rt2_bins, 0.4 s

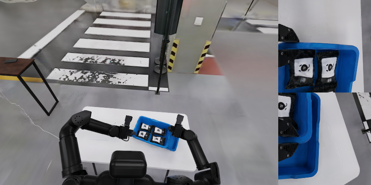R 548 -312 170, 52 3 -85, -23 -96 -17, 17. L 482 22 167, 45 -26 -86, -22 -96 17, 18. Camera -104 -53 1293, 69 4 -72, 8 -100 3

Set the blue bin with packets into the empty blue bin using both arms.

0 135 87 128 128 128 119 255 148 89 128 129 127 117 255
